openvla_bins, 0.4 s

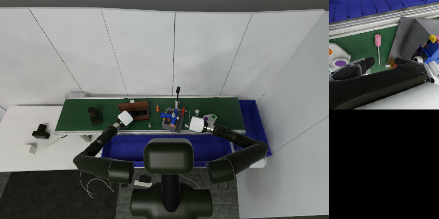R 189 110 1264, -15 1 99, -97 -17 -15, 35, tips -6 120 172, -8 174 178, -15 118 112, -34 121 109, -54 124 107. L -287 101 1351, -23 23 95, 74 -59 32, 11, tips 5 135 164, 7 168 168, 20 125 109, 38 127 108, 58 129 106. Camera 1270, -2 -51 -86

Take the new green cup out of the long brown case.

128 128 128 128 128 128 99 128 128 128 128 128 128 128 128 128 128 128 128 128 128 128 128 132 135 128 128 128 0 128 128 128 128 128 128 128 128 128 128 128 128 128 128 128
